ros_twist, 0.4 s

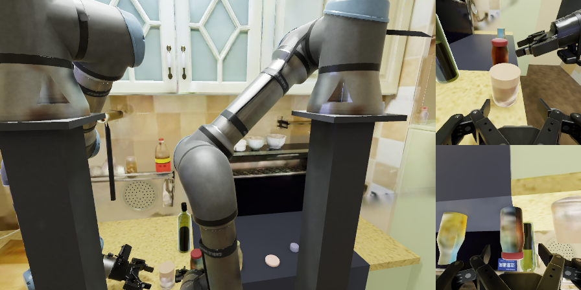R 324 23 96, 90 -12 -41, 13 99 0, 88. L 339 206 58, 0 -89 -46, -100 -2 4, 87. Camera -435 53 815, 96 -16 -23, -16 -99 0

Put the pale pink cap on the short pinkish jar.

right_twist: {linear: {x: 0.000, y: 0.000, z: 0.000}, angular: {x: 0.00, y: 0.00, z: 0.00}}
right_gripper: {position: 0.088}
left_twist: {linear: {x: 0.003, y: 0.000, z: -0.003}, angular: {x: -0.11, y: -0.04, z: 0.19}}
left_gripper: {position: 0.087}
